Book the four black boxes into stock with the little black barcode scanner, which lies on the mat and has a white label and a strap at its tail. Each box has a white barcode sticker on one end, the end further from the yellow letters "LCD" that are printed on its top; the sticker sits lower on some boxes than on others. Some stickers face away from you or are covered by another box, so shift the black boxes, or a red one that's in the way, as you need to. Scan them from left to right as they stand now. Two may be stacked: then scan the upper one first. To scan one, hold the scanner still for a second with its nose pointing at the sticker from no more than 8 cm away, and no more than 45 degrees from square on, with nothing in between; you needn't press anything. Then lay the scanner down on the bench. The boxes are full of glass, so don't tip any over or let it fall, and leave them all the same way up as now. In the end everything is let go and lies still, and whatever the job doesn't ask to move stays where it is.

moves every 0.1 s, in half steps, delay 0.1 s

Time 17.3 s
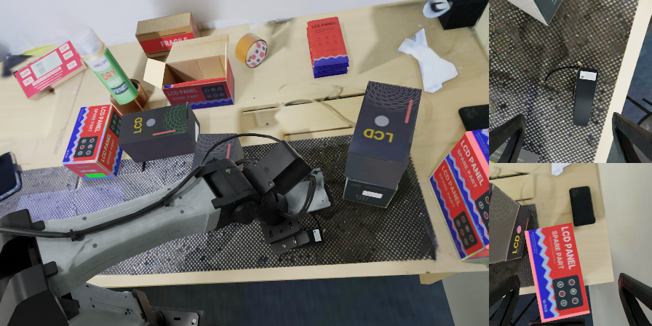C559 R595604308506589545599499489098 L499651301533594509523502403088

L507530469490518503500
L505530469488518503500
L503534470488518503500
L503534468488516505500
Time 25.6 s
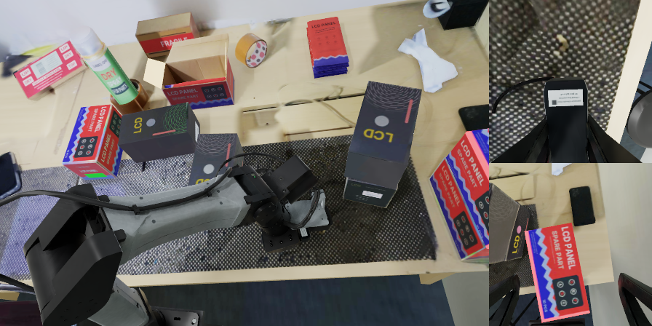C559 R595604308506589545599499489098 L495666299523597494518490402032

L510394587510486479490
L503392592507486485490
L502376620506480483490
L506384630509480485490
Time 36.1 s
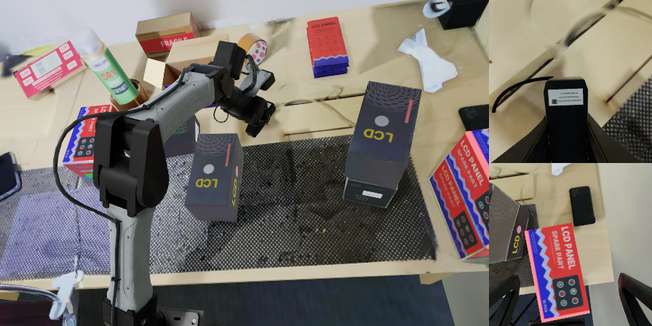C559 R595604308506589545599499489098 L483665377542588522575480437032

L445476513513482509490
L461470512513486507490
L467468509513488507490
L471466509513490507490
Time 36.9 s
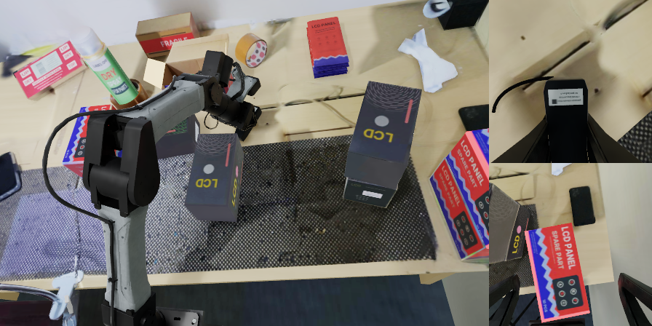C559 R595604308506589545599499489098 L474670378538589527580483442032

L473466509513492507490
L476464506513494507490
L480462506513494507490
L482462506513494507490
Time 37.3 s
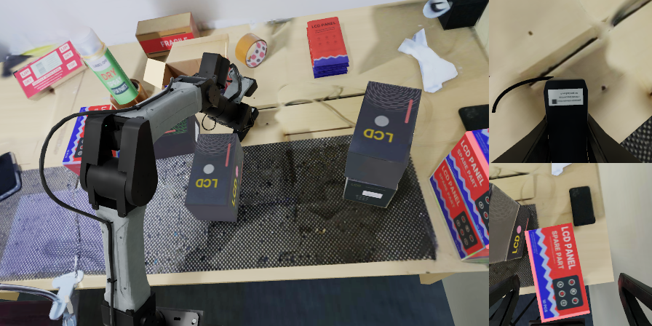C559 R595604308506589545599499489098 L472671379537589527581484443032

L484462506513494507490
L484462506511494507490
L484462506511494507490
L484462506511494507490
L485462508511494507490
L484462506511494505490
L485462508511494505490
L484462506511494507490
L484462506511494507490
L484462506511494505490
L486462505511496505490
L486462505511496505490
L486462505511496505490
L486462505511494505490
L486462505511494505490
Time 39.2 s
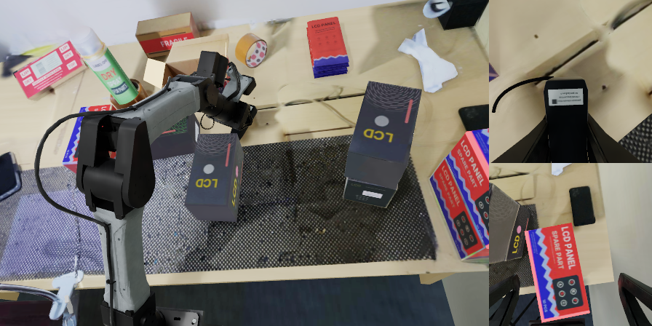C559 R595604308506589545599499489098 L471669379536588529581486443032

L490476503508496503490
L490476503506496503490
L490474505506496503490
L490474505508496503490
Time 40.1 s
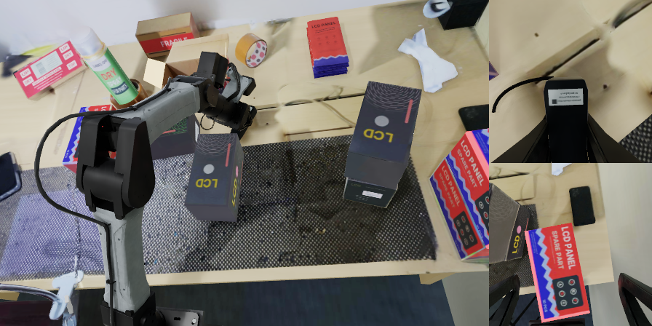C559 R595604308506589545599499489098 L471669379536589529581486444032

L492474505506496503490
L490474505506496503490
L492476505506496503490
L492480503506496503490
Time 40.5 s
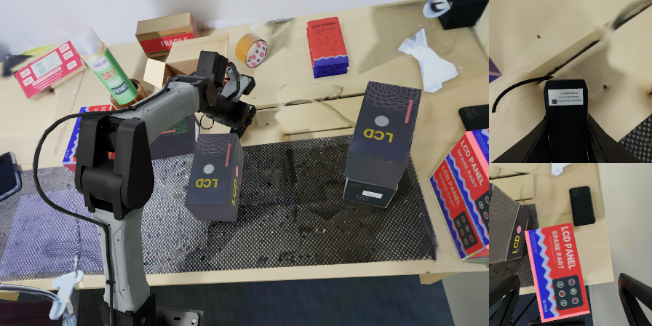C559 R595604308506589545599499489098 L471668379536588530582487444032

L494482503504498504490
L494482503
L494482503
L496482502
L496482504
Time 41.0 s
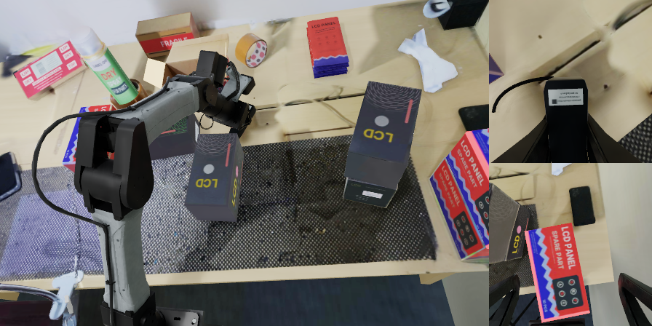C559 R595604308506589545599499489098 L471668379535588531582487444032

L494482503
L494482505
L496482504
L496482504506498501490
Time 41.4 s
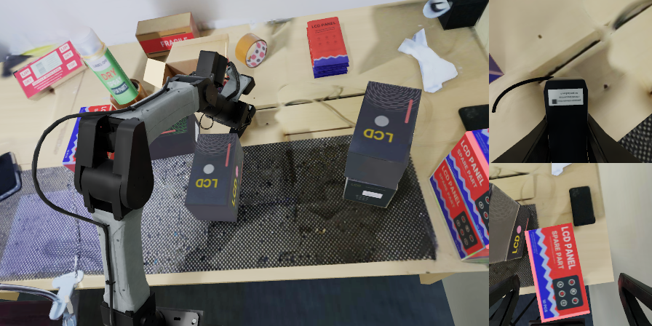C559 R595604308506589545599499489098 L471668379535588531582487444032

L496482504506498501490
L494482503
L494482503
L494482503
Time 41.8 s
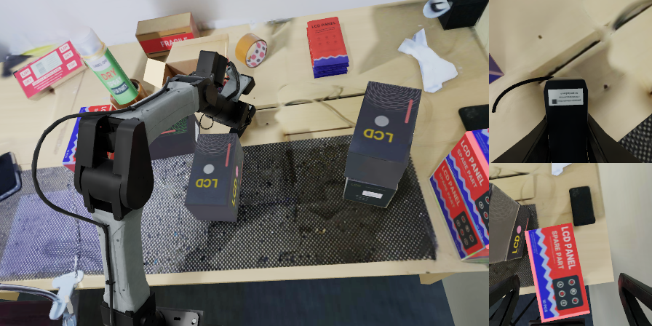C559 R595604308506589545599499489098 L471668379535588531582487444032

L494484503
L502476504502492498490
L508468503498488496490
L528452501493482491490
L551434505492480485490
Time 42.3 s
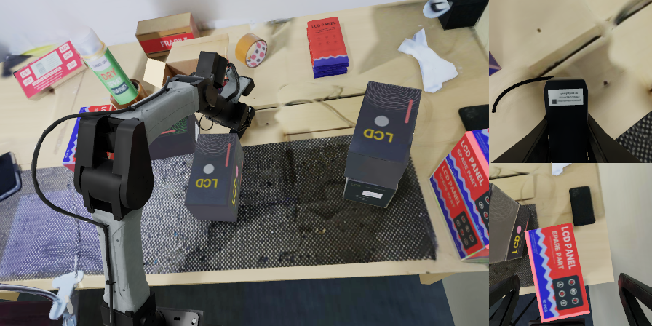C559 R595604308506589545599499489098 L470668377534590528583485447032

L575424507494480478490
L594430495492482475490
L589448489492486477490
L590458497492490475490
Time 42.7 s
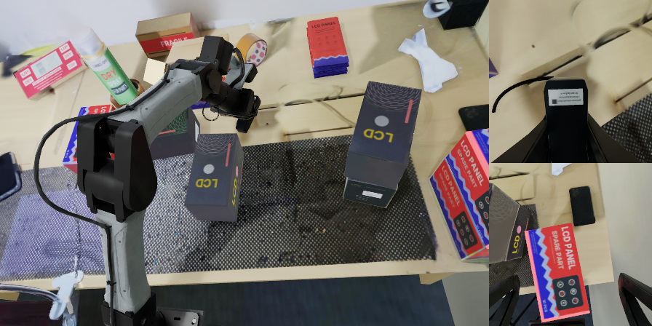C559 R595604308506589545599499489098 L477659378538588528586477455032

L591462507491490471490
L598466515491492469490
L604480514487494465490
L604490514487496465490
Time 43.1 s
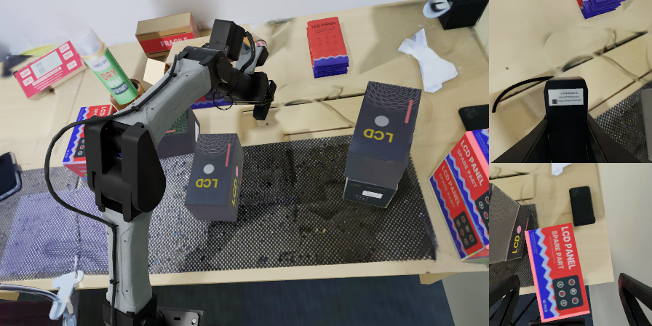C559 R595604308506589545599499489098 L489650381549582530584464460032

L596492515487498465490
L598482515489498465490
L598476513491498465490
L595476509491498467490
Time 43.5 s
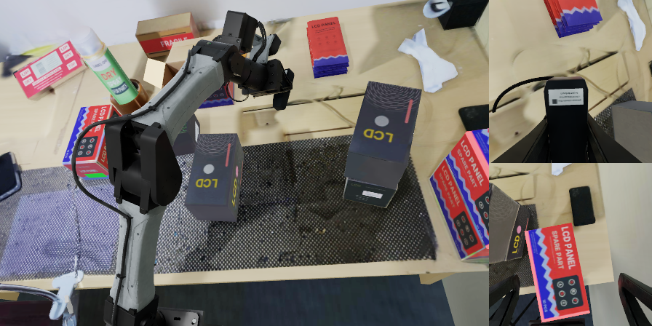C559 R595604308506589545599499489098 L500647385561573529578449463032

L574486501492498475490
L564494500490498479490
L558498500492500481490
L558498502494500480490
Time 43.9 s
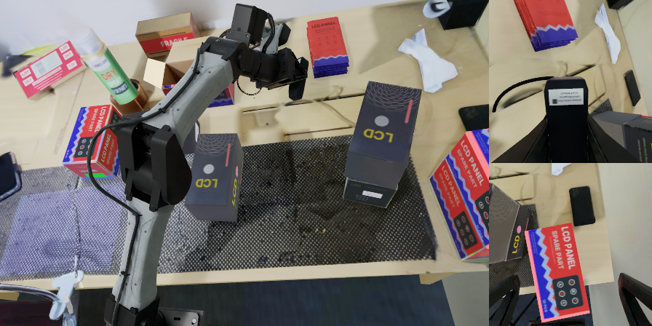C559 R595604308506589545599499489098 L509642387570565530572439465032

L554502499492502485490
L550504495493502487490
L546504494493502489490
L544506494495502488490
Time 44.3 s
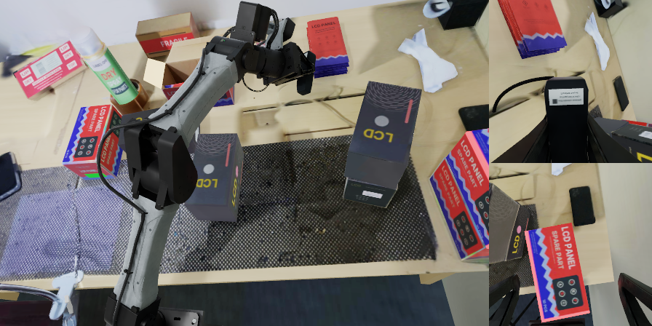C559 R595604308506589545599499489098 L513640388574561530567434467032

L544506496495502488490
L544506496495502490490
L540510494495502492490
L533514493495504494490
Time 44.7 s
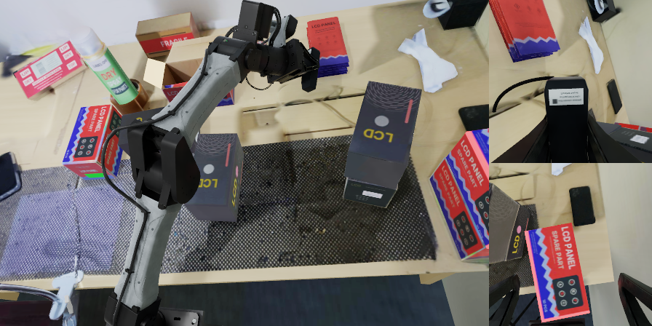C559 R595604308506589545599499489098 L516639389576557530565431468032

L529512493498504496490
L527514493
L527514493
L527514493
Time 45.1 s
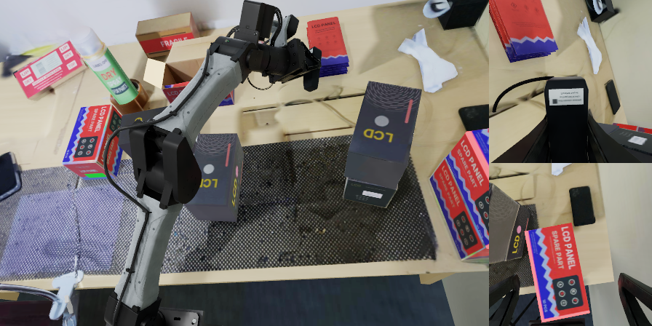C559 R595604308506589545599499489098 L516639389577557530564430468032

L525514494
L525514492
L525514492
L525514492
L525516492
L525514492
L525516492
L525514492
L525514492
L525514492
L525514492
L525514492
L524512494
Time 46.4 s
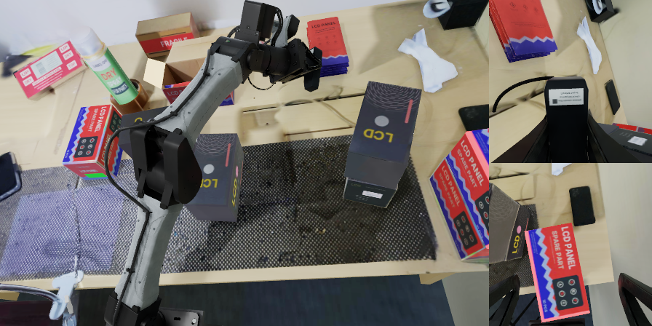C559 R595604308506589545599499489098 L517639389577557530564430468032

L520510496
L516508496
L516508496
L516508496
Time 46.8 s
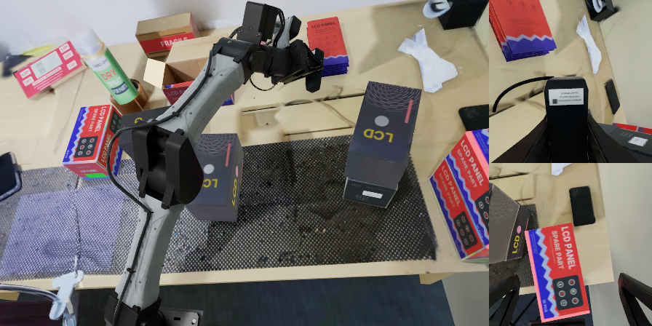C559 R595604308506589545599499489098 L518639389577557529564430468032

L516508494
L516508494
L516508494
L534502497497496492490
L552498499495490488490
L576496495490482483490
L590498497488474479490
L566504500489476485490
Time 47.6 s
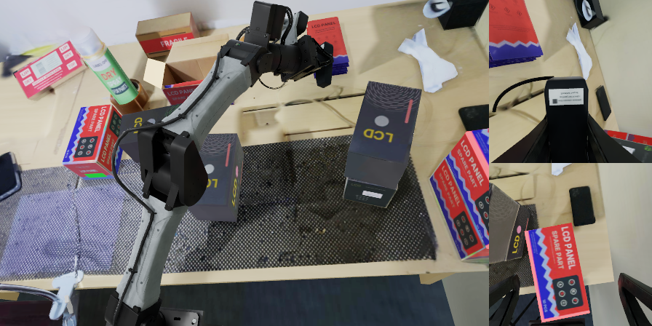C559 R595604308506589545599499489098 L525636389580550533559425470032

L558504502489474485490
L551500509491472485490
L543502512491470487490
L542508502491474489490
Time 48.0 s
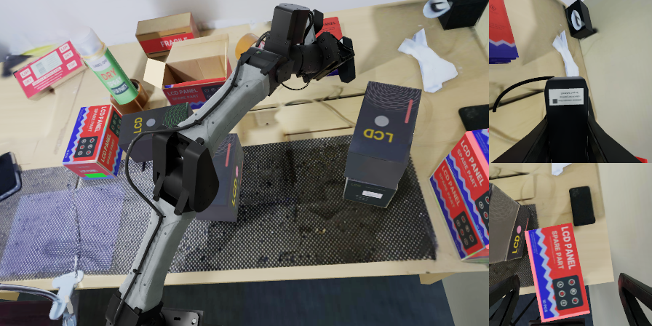C559 R595604308506589545599499489098 L535634388581543540554419478032

L540506496493480491490
L534508495491482493490
L526514496492484497490
L522514498494486497490
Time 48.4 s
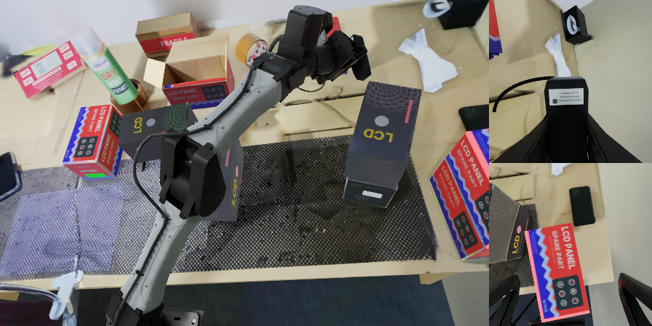C559 R595604308506589545599499489098 L541632387580540544551415484032

L522510498498488496490
L522510498498488496490
L522516496496490498490
L518518494496490498490
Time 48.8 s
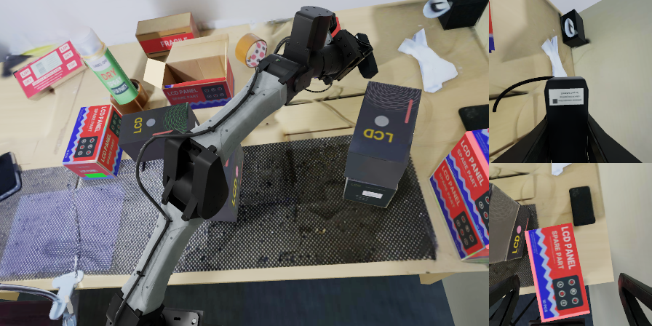C559 R595604308506589545599499489098 L543631386580538547549414487032

L514518499496492500490
L510522501496494502490
L506524499496494502490
L508518501
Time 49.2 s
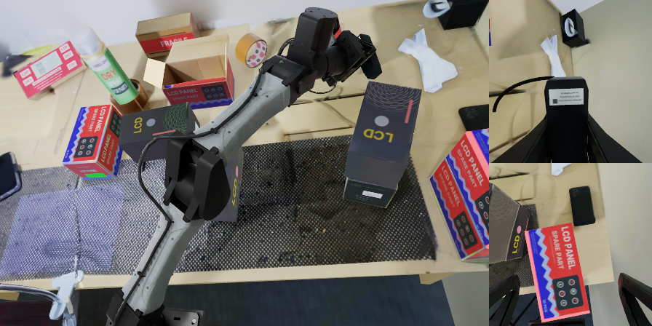C559 R595604308506589545599499489098 L545631385579538548548413489032

L506516501
L506518499
L506518499
L506518499
L506518499
L506518499
L508518499
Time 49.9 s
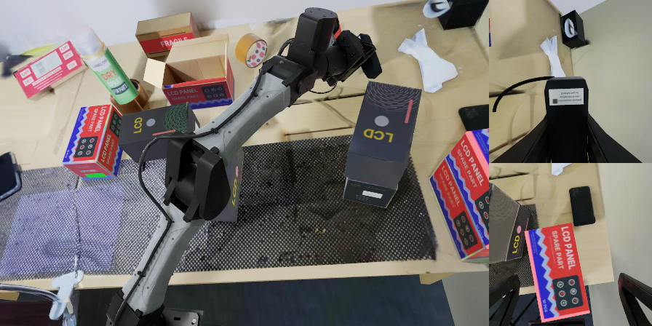C559 R595604308506589545599499489098 L545631386579537549548413489032

L506518499
L506516499
L504516500
L504516500
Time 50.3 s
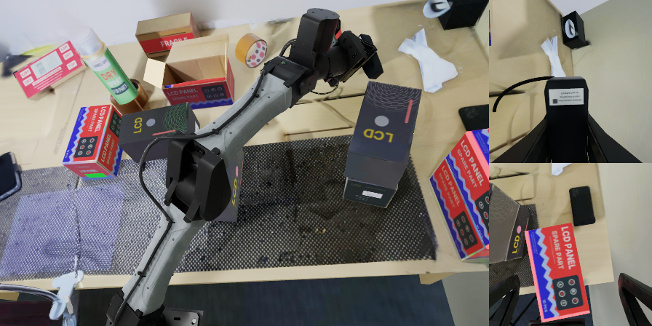C559 R595604308506589545599499489098 L545631385578537550548413490032

L504516500
L504516500
L504516500
L504516500
L504516500
L504516500
L504514500
L502512500
L502510500
L502510500
L502510500
L502510500
L502512500
L502510500
L502510500
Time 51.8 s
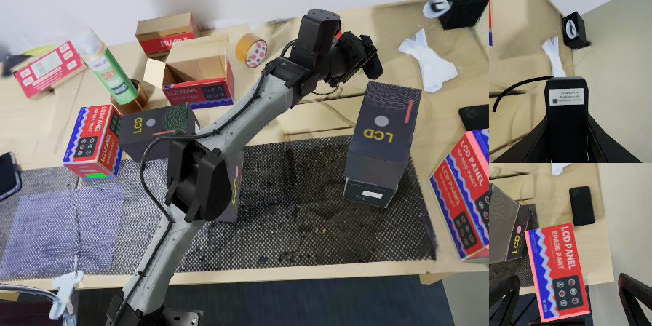C559 R595604308506589545599499489098 L545632386578537550548413490032

L502510500
L502508500
L500504500
hold
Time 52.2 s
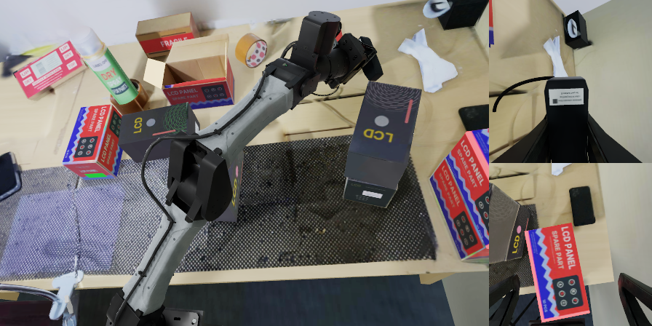C559 R595604308506589545599499489098 L545633386578538550549413490032

hold
hold
hold
hold
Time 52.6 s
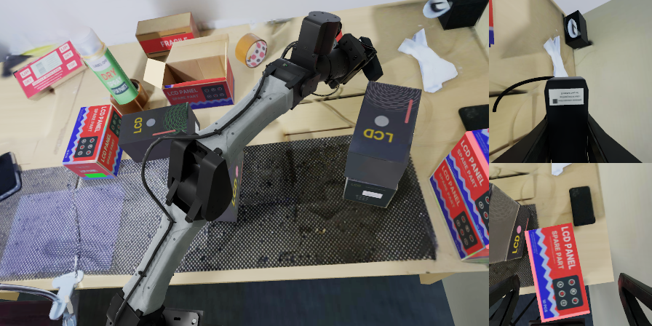C559 R595604308506589545599499489098 L545633386578538550549413490032

hold
hold
hold
hold
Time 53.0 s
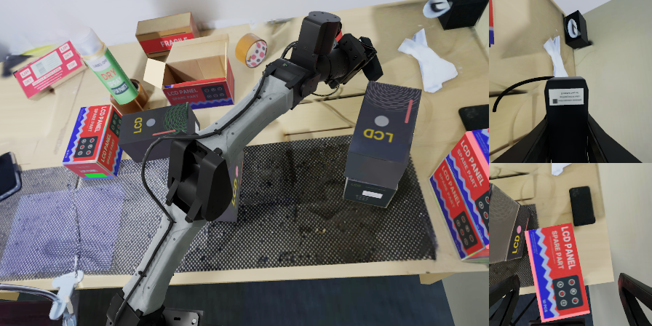C559 R595604308506589545599499489098 L545633386578538550549413490032

hold
hold
hold
hold
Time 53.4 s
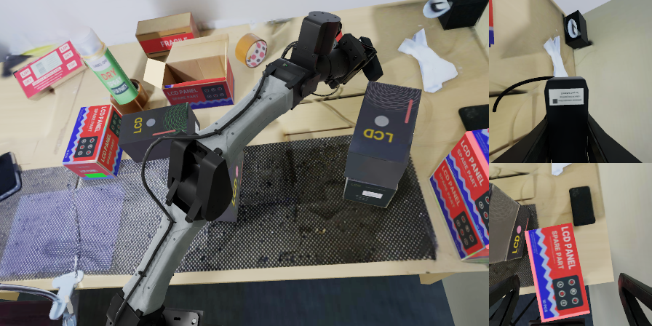C559 R595604308506589545599499489098 L545633386578538550549413490032

hold
hold
hold
hold
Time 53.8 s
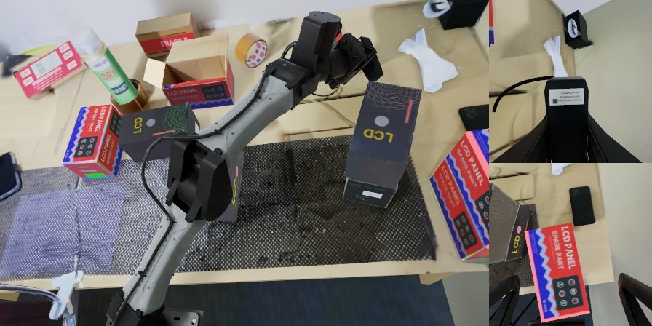C559 R595604308506589545599499489098 L545633386578538550549413490032

hold
hold
hold
L495482507508506499490
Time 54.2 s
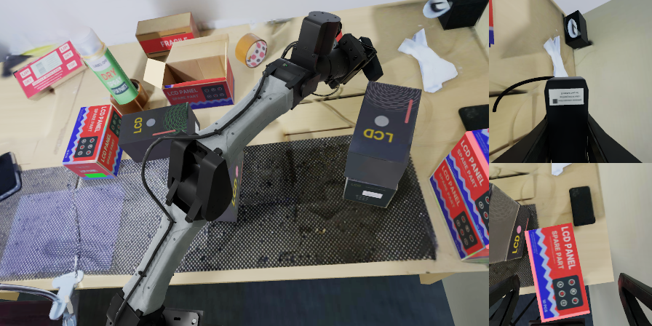C559 R595604308506589545599499489098 L545633386578538550549413490032

L489462513516510498490
L481434516528518499490
L479404514540526498490
L471388509546532498490
L466380501548534499490
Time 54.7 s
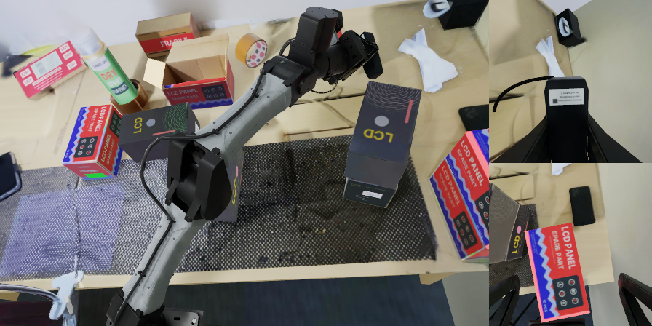C559 R595604308506589545599499489098 L545630386581535547549415479032

L472370481550538501490
L478352460552540499490
L484352461544532494490
L485350447544532494490
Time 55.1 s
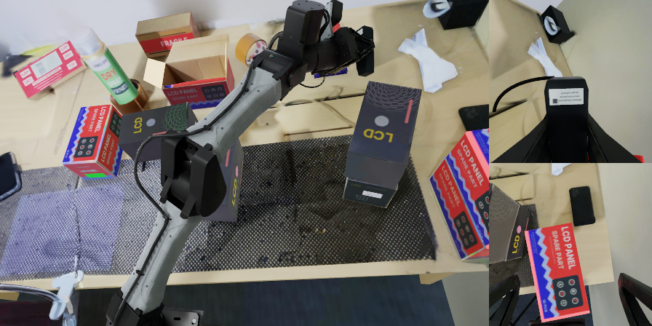C559 R595604308506589545599499489098 L543625385587532538547422458032

L486370437544534498490
L493392422542538502490
L501400409543540504490
L499414426536532501490
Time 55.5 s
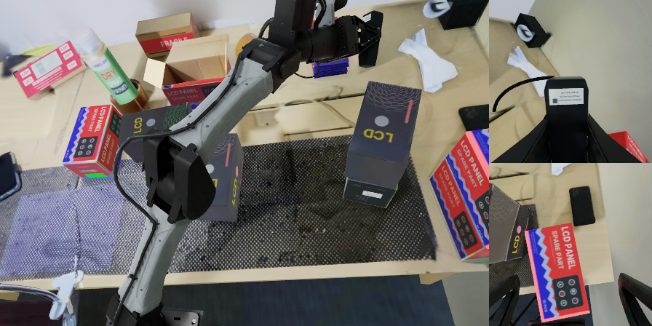C559 R595604308506589545599499489098 L543613378591527530541431440032

L508418415534534501490
L513424404534534501490
L511428410532532501490
L513426404534532501490
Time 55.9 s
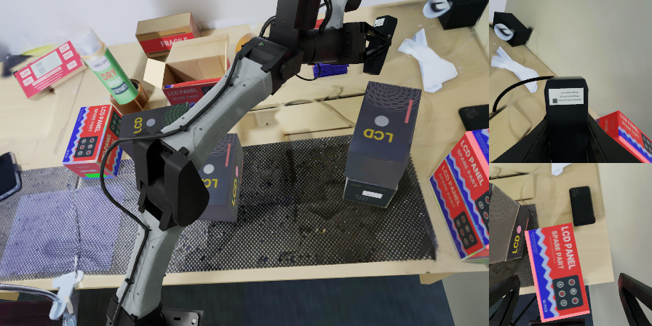C559 R595604308506589545599499489098 L546609368594528520534441427032

L511428401534532499490
L509432405532530499490
L511434401532532499490
L508438399534532499490
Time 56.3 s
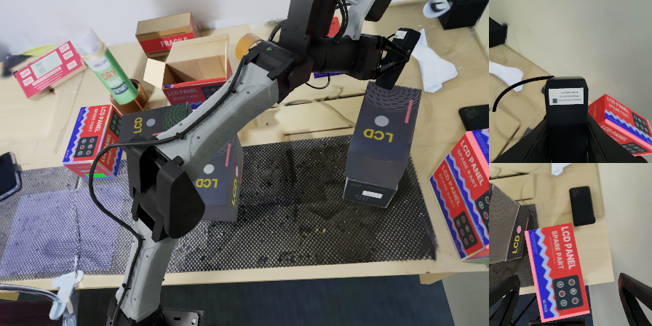C559 R595604308506589545599499489098 L550606355595530511525451417032

L507442403532530499490
L505446401532532499490
L504448397534532499490
L501450403532530499490
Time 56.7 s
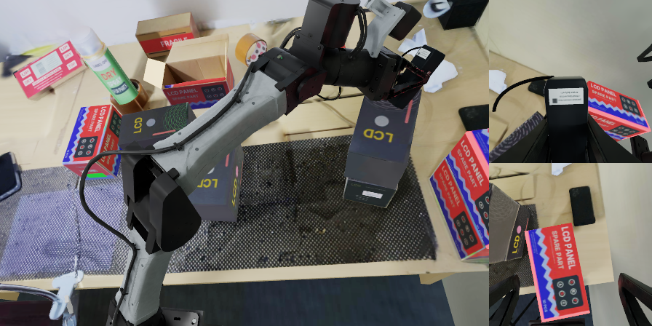C559 R595604308506589545599499489098 L554605342594533501514462409032

L499454402534532497490
L497456402534532497490
L494458412532528497490
L493460408534530497490
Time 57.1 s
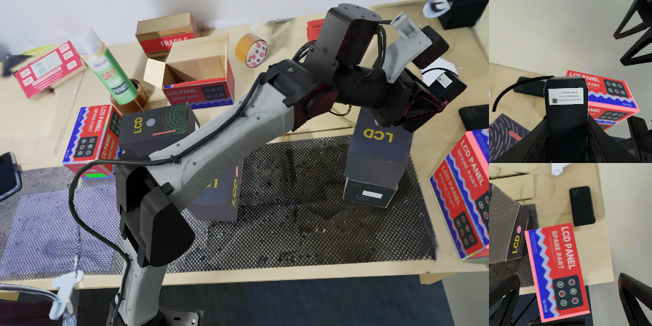C559 R595604308506589545599499489098 L557606328593537492502474404032

L491464406536532497490
L487464423532528497490
L485470423534530497490
L482476419538532496490
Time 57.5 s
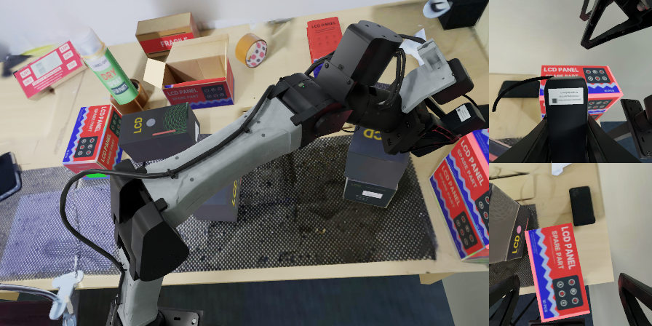C559 R595604308506589545599499489098 L558607315590541484489486402032

L482484413542534496490
L481488411544536496490
L478494422546536496490
L476498434546536498490
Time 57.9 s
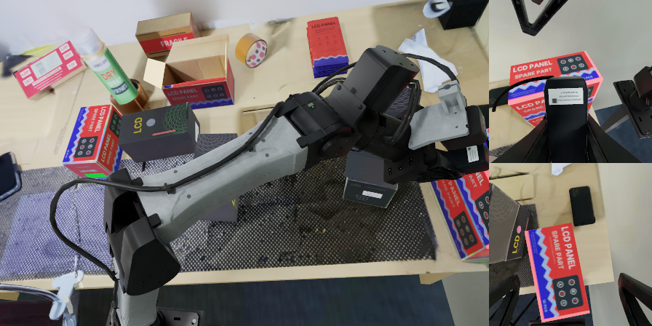C559 R595604308506589545599499489098 L558612302585548476472501404032

L475506444548536497490
L475510448548536495490
L473518454548538495490
L472522459546538496490
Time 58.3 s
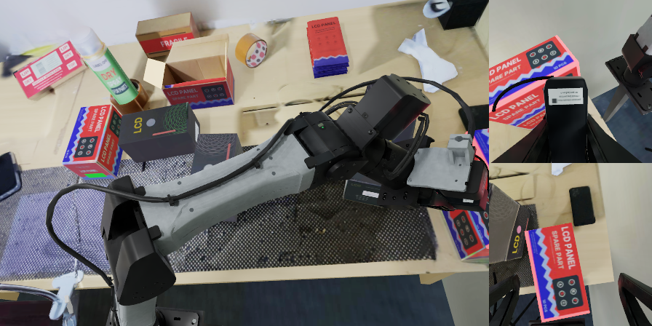C559 R595604308506589545599499489098 L556619293578556472455517412032

L470528465546538496490
L471534469546538498490
L471538475546538498490
L472540479544540498490
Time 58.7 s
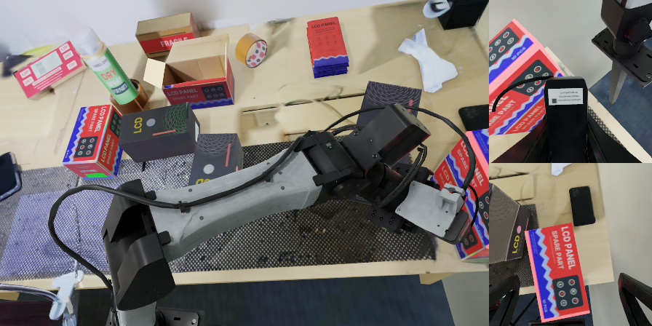C559 R595604308506589545599499489098 L553631287570565470439531427032

L470550485544540498490
L471558489542540500490
L471566493540540502490
L478568496540540502490
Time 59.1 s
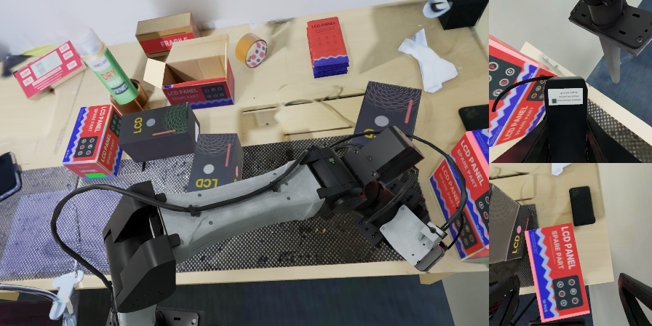C559 R595604308506589545599499489098 L549641285562573472427542447032

L484552498528530501490
L484558498524528504490
L484558500522528504490
L484558498520528504490
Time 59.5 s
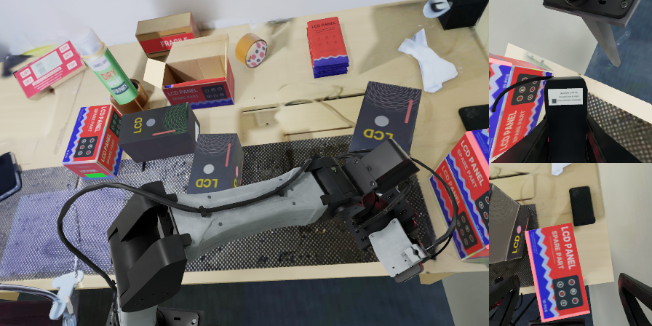C559 R595604308506589545599499489098 L546649285557578475419548465032

L488546497514522503490
L490538497512518503490
L490532497512516501490
L490532497510516503490
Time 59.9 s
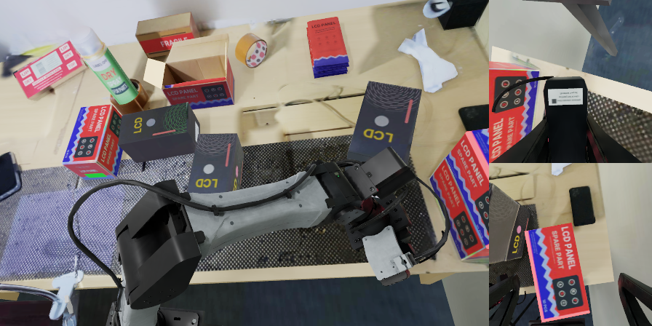C559 R595604308506589545599499489098 L545656286553581477416549478032

L489532495508514503490
L490530497506514503490
L489528495506512503490
L489528495506512503490
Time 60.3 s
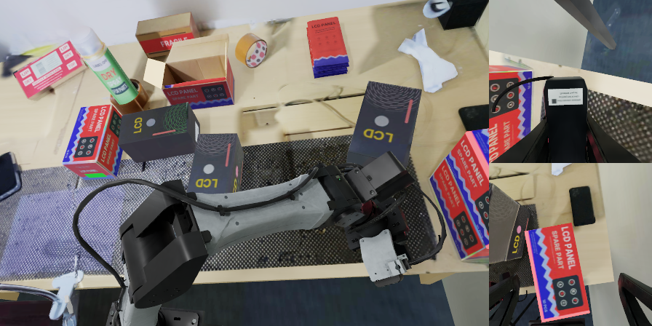C559 R595604308506589545599499489098 L544659286551583479414549485032

L489526495504510504490
L491520495502508502490
L493516493500506502490
L493512493
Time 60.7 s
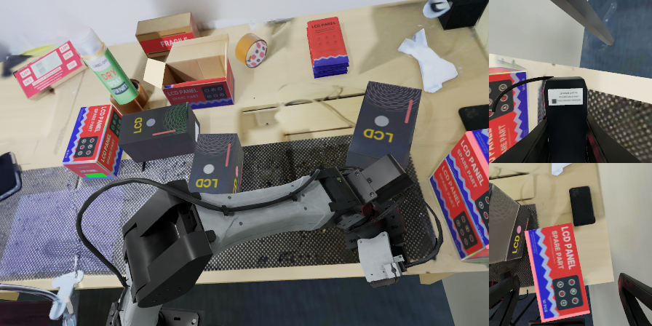C559 R595604308506589545599499489098 L544661287550584480413549490032

L493512493
L493512493
L493512493
L493512493496504500490
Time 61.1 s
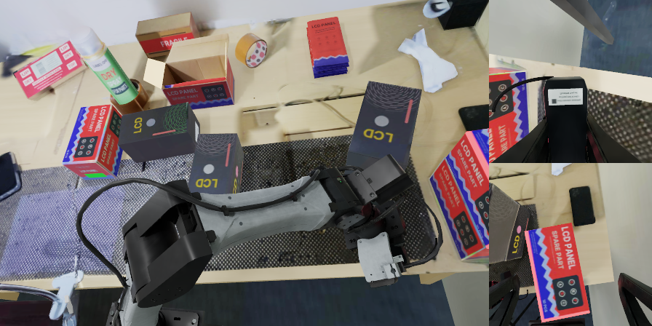C559 R595604308506589545599499489098 L543661287550585480413549491032

L495510492
L497504494
L499500494
L499498494
